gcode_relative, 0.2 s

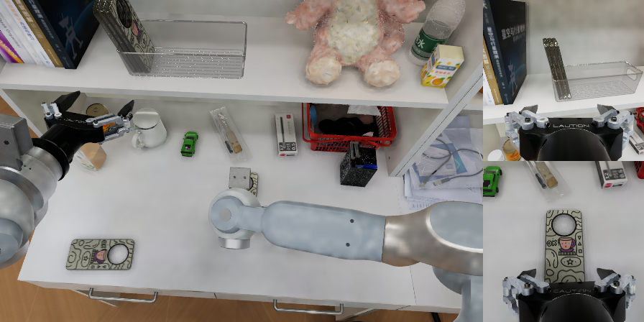R 499 10 51, 37 0 -93, 0 -100 0, 101. L 550 255 429, 92 -10 -37, -11 -99 -1, 101. Camera 170 -18 922, 48 4 -88, 8 -100 0

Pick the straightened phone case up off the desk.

T1 G91 G1 X11.7 Y2.1 Z-21.6 A0.2 B-0.1 C0.0 S101.2
T2 G91 G1 X0.0 Y0.0 Z0.0 A0.0 B0.0 C0.0 S101.4
